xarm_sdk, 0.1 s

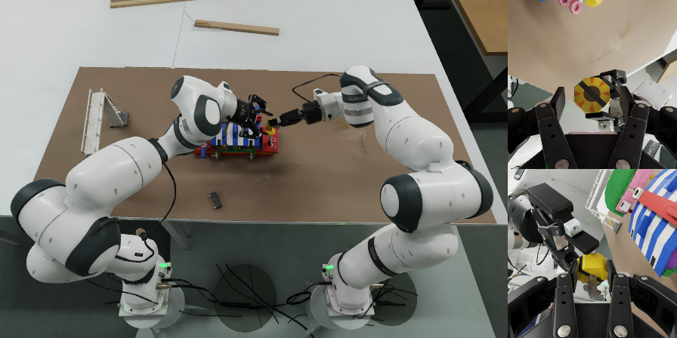R 421 -81 280, -23 96 -18, 43 -7 -90, 38. L 419 -66 282, 13 -74 -66, 87 -23 43, 64. Camera -189 -7 1126, 46 -1 -89, 0 -100 2
right.set_servo_cartesian([420.7, -81.2, 280.1, -101.3, -23.1, 17.9])
right.set_gripper_position(371)
left.set_servo_cartesian([419.4, -66.3, 281.8, 146.8, 37.8, 53.3])
left.set_gripper_position(621)

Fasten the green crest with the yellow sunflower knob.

right.set_servo_cartesian([420.7, -81.3, 280.2, -101.3, -23.1, 17.9])
right.set_gripper_position(2)
left.set_servo_cartesian([417.8, -63.8, 281.8, 147.0, 37.4, 53.4])
left.set_gripper_position(580)
